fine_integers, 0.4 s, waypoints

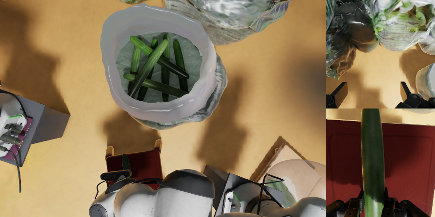R -151 -40 273, 9 -19 -98, 46 -86 21, 33. L 350 536 888, 46 2 -89, 2 -100 -2, 88. Camera 169 -14 1431, 5 -4 -100, 35 -94 6
-15139,-3979,27336,28401,7135,594,3272,34979,53597,88769,-30313,-159,-7370,8840

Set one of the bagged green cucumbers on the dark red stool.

-15413,-2287,26585,28700,7164,547,0,34978,53597,88768,-30314,-160,-7369,8840
